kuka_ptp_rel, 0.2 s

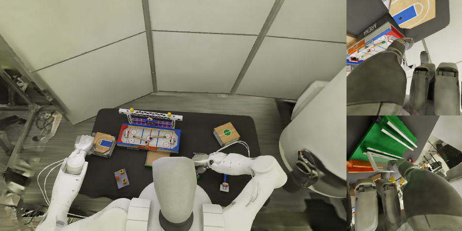R joints 105 -41 -58 100 -80 -23 23, 323 -84 54, -32 39 -86, -76 -65 -2, 2, tips -42 -86 190, -41 -93 190, -28 -73 99, -8 -77 94, 10 -84 84. L joints 130 -116 -41 111 -125 5 -1, 407 493 217, 49 13 -86, 84 21 50, 25, tips -49 76 194, -47 108 191, -28 77 99, -7 79 94, 11 85 83. Camera -85 15 1320, 54 2 -84, 7 -100 2

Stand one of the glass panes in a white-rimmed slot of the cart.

R: PTP_REL {A1 -0.31, A2 0.19, A3 0.03, A4 -0.34, A5 -0.03, A6 -0.18, A7 0.08}
R: GRIP(0.0)
L: GRIP(26.5)
